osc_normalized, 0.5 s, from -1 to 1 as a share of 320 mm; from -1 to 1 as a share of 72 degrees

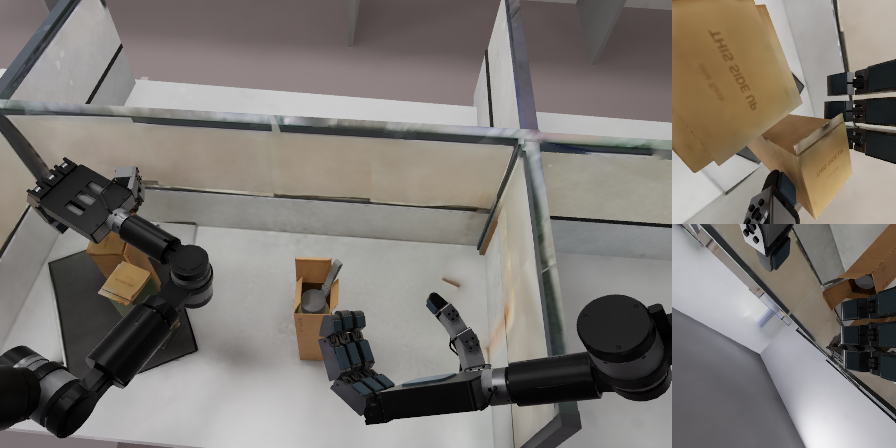R 353 -128 351, 93 24 28, 25 -97 -2, 93, tips -111 -49 141, -143 -153 137, -119 -174 136, -93 -193 128. L 606 451 194, 19 3 -98, -21 98 -1, 65, tips -109 58 136, -124 133 138, -98 150 136, -75 169 129. Camera 1 -61 1032, 59 5 -81, 9 -100 0

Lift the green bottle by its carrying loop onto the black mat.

[0.000, 0.000, 0.000, 0.000, 0.000, 0.000, -0.61, 0.000, 0.000, 0.000, 0.000, 0.000, 0.000, 0.000, 0.000, 0.000, 0.000, 0.000, 0.000, -0.009, -0.015, 0.071, -0.001, -0.003, 0.001, -0.58, -0.001, -0.022, 0.012, -0.056, 0.065, -0.007, -0.054, 0.068, -0.002, -0.052, 0.071, -0.004]
